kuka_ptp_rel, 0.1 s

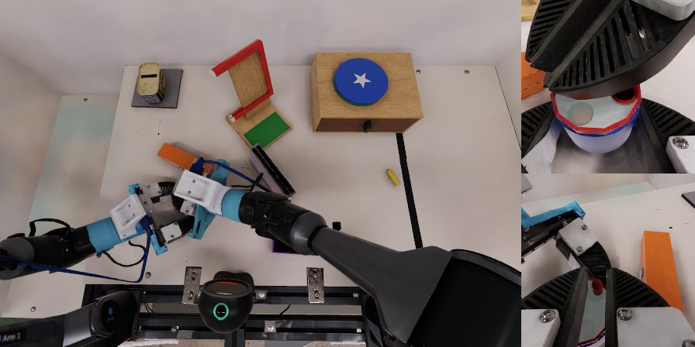R joints 52 110 -54 -41 -25 28, 253 155 70, 27 82 -50, 95 -30 1, 16. L joints 20 100 -11 85 -59 -7, 230 155 19, 44 -75 -50, -86 -51 0, 64. Camera 142 -26 585, 28 1 -96, 0 -100 -1

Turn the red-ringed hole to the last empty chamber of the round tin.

R: PTP_REL {A1 -0.04, A2 0.03, A3 0.01, A4 0.07, A5 -0.03, A6 -0.11}
R: GRIP(29.6)
L: PTP_REL {A1 0.09, A2 -0.04, A3 0.12, A4 0.04, A5 -0.02, A6 0.09}
L: GRIP(52.0)
